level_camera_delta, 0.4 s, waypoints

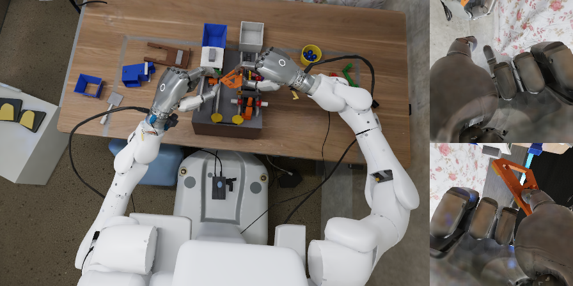R 69 731 351, -77 62 15, 40 65 -64, 2, tips -53 -155 230, -53 -165 232, -29 -143 139, -8 -144 134, 11 -149 126. L 6 641 296, 89 29 36, -14 -58 81, 14, tips -61 154 218, -59 176 219, -33 153 124, -12 156 120, 8 161 112. Camera 1037, 0 98 20, 100 0 0

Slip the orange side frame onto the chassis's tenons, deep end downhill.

R500525514518488465498t500500500i500499500l500500500 L500500500500500500502t500501500i500499500r500500500
